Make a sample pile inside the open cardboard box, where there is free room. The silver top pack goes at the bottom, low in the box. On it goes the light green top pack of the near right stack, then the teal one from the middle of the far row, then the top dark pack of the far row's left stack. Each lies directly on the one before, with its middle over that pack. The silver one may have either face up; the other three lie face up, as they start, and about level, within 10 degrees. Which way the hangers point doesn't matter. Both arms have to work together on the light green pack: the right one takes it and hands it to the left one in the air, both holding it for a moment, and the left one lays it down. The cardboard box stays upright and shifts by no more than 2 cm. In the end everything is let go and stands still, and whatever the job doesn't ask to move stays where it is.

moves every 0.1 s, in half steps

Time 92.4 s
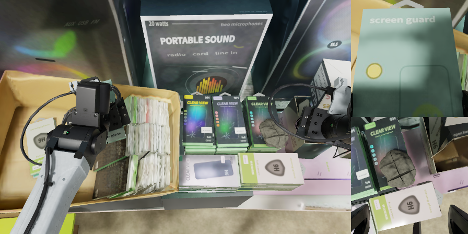C562 R586642316505590544595508471071 L449651330479573565594498533096

R456532527494534522484 L422528494490508501490
R456530527494534522493 L424526494492508499490
R456528529494534520485 L426526496492508499490
R456524531496534520485 L426524496494508500490
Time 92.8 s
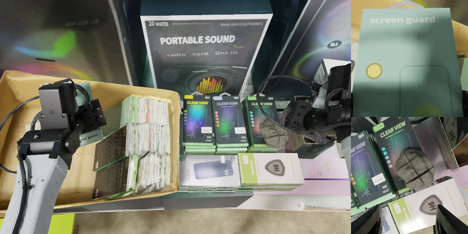C562 R579646321501591541590517459049 L434651329476574563593499536096

R456520531496534520492 L426524500494508500490
R472514522499528514500 L456526501492510499490
R474508526501526514484 L455520507494510500490
R470502530503526514485 L447514512498510498490
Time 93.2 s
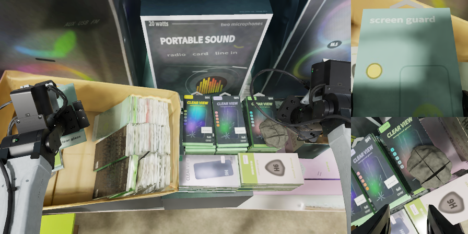C562 R573648324499592540582524449033 L424650327475573563593500537096

R459502537501528516493 L425506514500506498490
R466498531503524512500 L442508520498508500490
R465496533505524514484 L450526518496510498490
R463498533503524516484 L449546512494510496490
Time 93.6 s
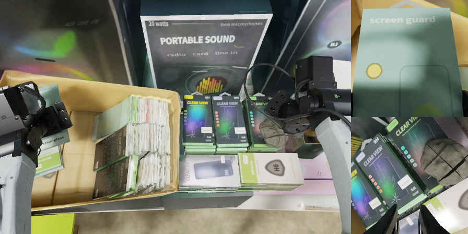C562 R567650328496592539575529441018 L413651327474573564592500538096

R455502537503526518493 L440566503490506493490
R462502531503522516500 L456568503488508493490
R458502531501522518486 L464584501488510493490
R453504533500524522486 L464600501490510493490
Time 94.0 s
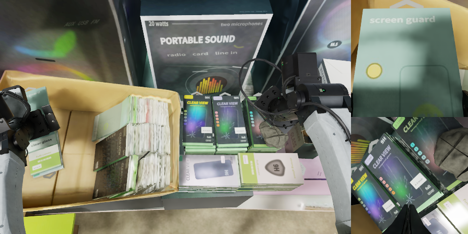C562 R562652332493592539567533433001 L404655327473572564592501539096

R443508538500524524500 L456614497489508491490
R454504529500520520500 L472602496487508489490
R449504532502522520500 L476600496489508491490
R441506540502524522500 L474602500493510491490
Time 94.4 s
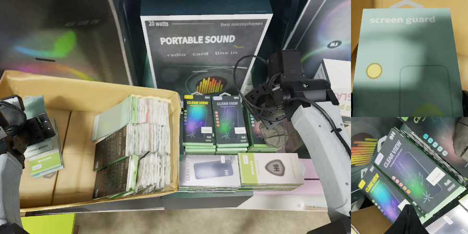C562 R555655336489591540557539427000 L397665326473573563592501539096

R432512545502526524500 L468616498493508491490
R428516545500528524500 L475630492489508489490
R428516545498530526500 L487632491489508489490
R429512543500530526500 L491628491491508489490
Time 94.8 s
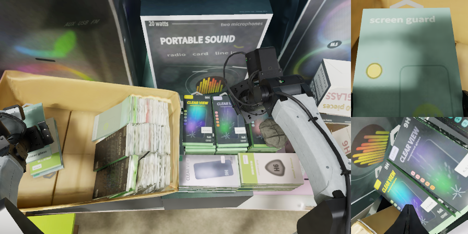C562 R544659343484590541544544422000 L391679327473572563592501538096

R428514547500532526500 L499620490491508489490
R424516548500532526500 L505612488491508489490
R430514545500530524500 L511598489491506489490
R433516543498532524500 L511586489491506489490
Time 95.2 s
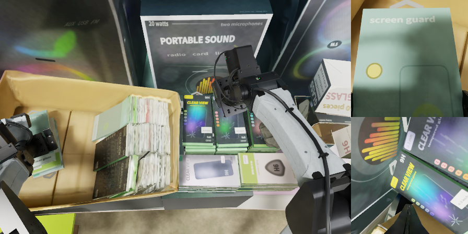C562 R533663350479588543528548417000 L389689327473573563593501538096

R430516547500534524500 L511580489491506489490
R438514545500530520500 L511572489493506489490
R440522546499530518500 L511568487493504489490
R442524554499532518500 L513564487493504489490
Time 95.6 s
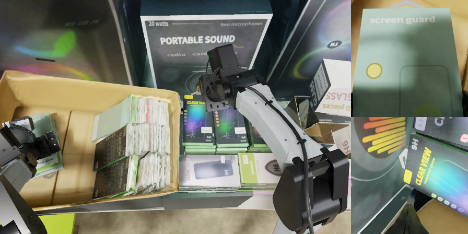C562 R523667356476586546512549414000 L389693327474573563593501537096

R444522554501530516500 L511560489493504489490
R456538555493522512500 L513556487493504489490
R468548558487516509500 L513552487493504489490
R476552556485510507500 L513548487493504489490
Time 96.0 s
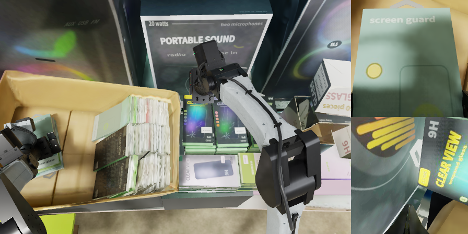C562 R516673365475586544502546411000 L389695327474573563593501537096

R483546543492506505500 L511546489493504489514
R485534537500504506500 L511546489493504489500
R489530537502504506500 L511546489493504489500
R493536540502504504500 L511546489493504491500
